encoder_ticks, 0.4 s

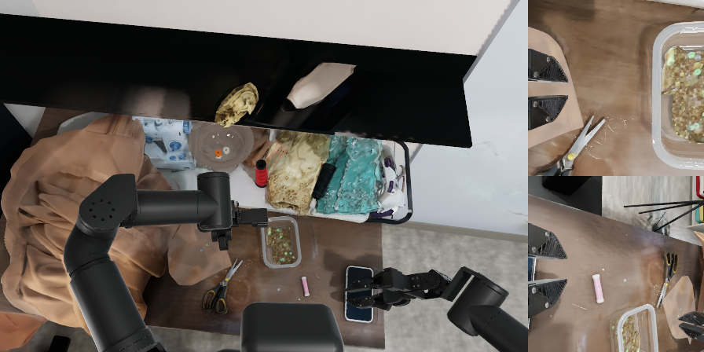R joints -78 -91 110 -121 -33 -2 46, 281 -200 97, -5 70 -71, 100 6 0, 24. L joints 77 145 61 -109 68 65 -19, 401 170 58, -1 0 -100, -98 -18 1, 17. Camera -2 40 1281, 46 3 -89, 10 -99 2
1158,1011,3305,666,1670,2023,2569,24,2921,3694,2744,805,2827,2790,1835,17

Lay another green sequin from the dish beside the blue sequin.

1158,1011,3305,666,1670,2023,2569,25,2951,3799,2825,864,2931,2855,1911,18
